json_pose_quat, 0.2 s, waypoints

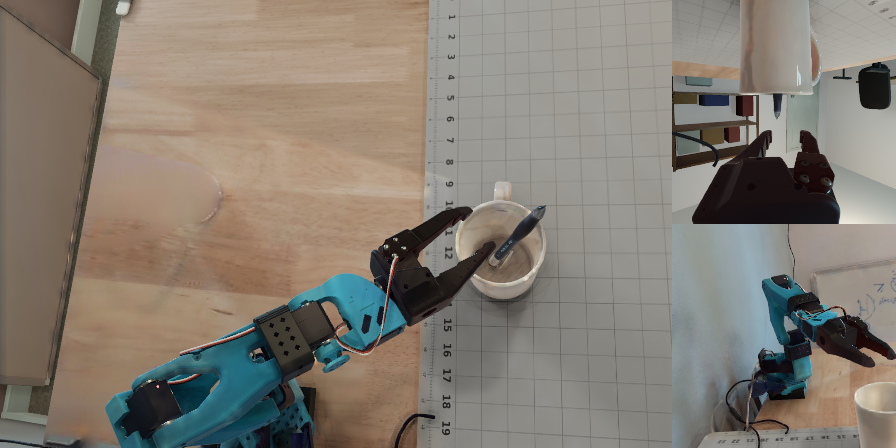R 157 -213 146, 55 -78 -28, 82 58 0, 29. Camera 7 -250 742, 25 25 -94, 9 -97 -23
{"arm": {"position": [0.157, -0.213, 0.146], "rotation": [0.532, 0.366, 0.712, -0.276], "gripper": 0.029}}

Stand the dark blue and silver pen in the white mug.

{"arm": {"position": [0.143, -0.194, 0.164], "rotation": [0.535, 0.365, 0.710, -0.277], "gripper": 0.030}}
